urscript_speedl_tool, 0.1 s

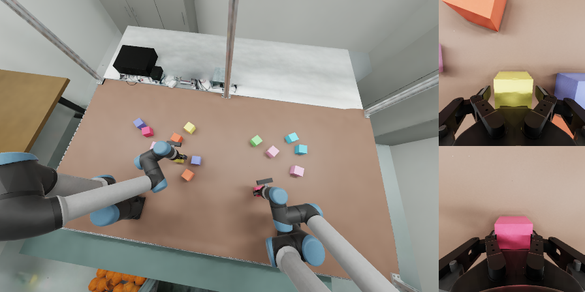R 281 920 -62, 0 100 0, 98 0 19, 50. L -300 917 168, 0 100 0, 99 0 -13, 85. Camera 959, 0 96 27, 100 0 0

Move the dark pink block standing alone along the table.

speedl(in_tool([-0.001, -0.001, -0.047, 0.00, 0.00, 0.00]), a=5) # right
rq_move(227) # right
speedl(in_tool([0.002, 0.000, -0.044, 0.00, 0.00, 0.00]), a=5) # left
rq_move(1) # left
